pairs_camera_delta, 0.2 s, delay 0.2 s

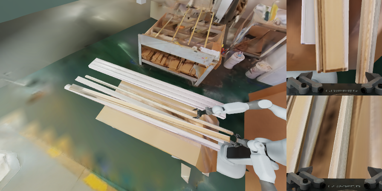R 650 248 1246, -56 29 78, 27 -83 49, 101. L 1061 522 1120, 18 23 96, 33 -93 16, 100. Camera 1304, 1 -50 -86

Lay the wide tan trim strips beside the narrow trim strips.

R: position x=+0 y=-1 z=+1 rotation rx=+0.1 ry=+0.0 rz=+0.1 grip=+1 | L: position x=-13 y=+6 z=-4 rotation rx=-1.3 ry=-0.3 rz=-0.7 grip=+1
